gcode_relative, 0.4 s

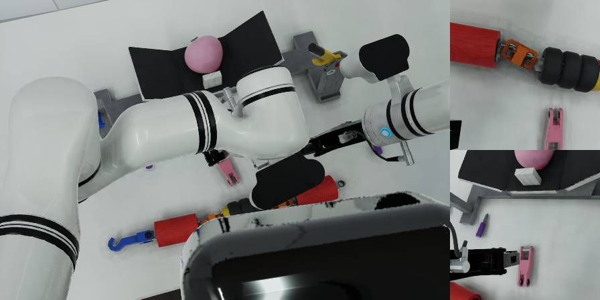R 301 -131 121, 25 52 -82, 32 -84 -43, 26. L 334 -12 93, 25 7 -97, -25 97 0, 31. Camera 16 71 922, 36 -9 -93, -24 -97 0

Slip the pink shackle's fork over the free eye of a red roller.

T1 G91 G1 X0.0 Y0.0 Z0.0 A0.0 B0.0 C0.0 S26.1
T2 G91 G1 X-12.9 Y-3.2 Z-24.7 A0.0 B0.0 C0.0 S32.0
